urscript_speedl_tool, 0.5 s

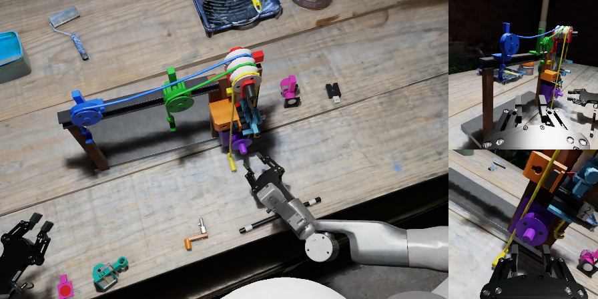R 75 953 363, -55 13 83, 73 -41 55, 33. L -347 779 174, 53 -17 83, 83 -10 -55, 23. Camera 1067, 0 92 39, 100 0 0

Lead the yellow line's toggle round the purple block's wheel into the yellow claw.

speedl(in_tool([-0.037, -0.047, 0.017, -0.16, -0.34, 0.39]), a=5) # right
rq_move(131) # right
speedl(in_tool([0.015, -0.031, -0.047, -0.06, -0.01, 0.17]), a=5) # left
rq_move(171) # left
